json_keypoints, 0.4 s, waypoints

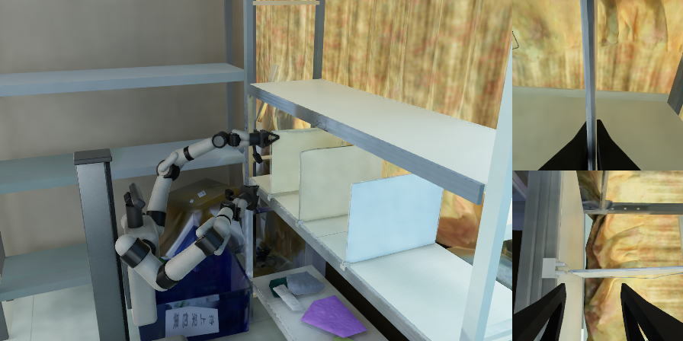R 570 117 53, 76 65 0, 0 0 100, 45. L 679 161 282, 100 4 -2, -4 100 -5, 5. Base. Camera -83 -1690 855, 32 88 -34, 94 -34 0
{"right": {"points": [479.1, 39.0, 52.6, 570.4, 117.1, 20.4, 570.1, 117.1, 85.7]}, "left": {"points": [559.1, 155.9, 285.1, 678.4, 173.0, 281.5, 679.4, 148.1, 282.7]}, "base": [0.0, 0.0, 0.000]}

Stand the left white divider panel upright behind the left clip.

{"right": {"points": [478.8, 37.8, 52.0, 569.8, 116.5, 19.3, 569.5, 116.1, 86.4]}, "left": {"points": [561.3, 159.9, 280.7, 680.7, 175.5, 277.0, 681.6, 155.6, 277.9]}}
